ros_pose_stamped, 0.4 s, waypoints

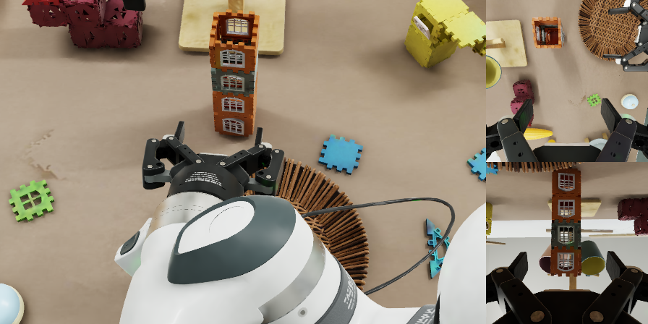R 444 45 167, 91 -7 -40, 7 100 0, 87. L 538 128 314, 0 0 -100, -100 7 0, 87. Camera -7 2 867, 50 2 -86, 4 -100 0
right_pose: {position: {x: 0.4443, y: 0.0453, z: 0.1669}, orientation: {x: 0.029, y: 0.838, z: -0.021, w: 0.545}}
right_gripper: {position: 0.0871}
left_pose: {position: {x: 0.5380, y: 0.1282, z: 0.3136}, orientation: {x: 0.681, y: -0.732, z: 0.000, w: 0.003}}
left_gripper: {position: 0.0868}

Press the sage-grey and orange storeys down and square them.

right_pose: {position: {x: 0.4443, y: 0.0451, z: 0.1671}, orientation: {x: 0.029, y: 0.838, z: -0.022, w: 0.545}}
right_gripper: {position: 0.0876}
left_pose: {position: {x: 0.5365, y: 0.1295, z: 0.3138}, orientation: {x: 0.681, y: -0.732, z: 0.000, w: 0.001}}
left_gripper: {position: 0.0874}
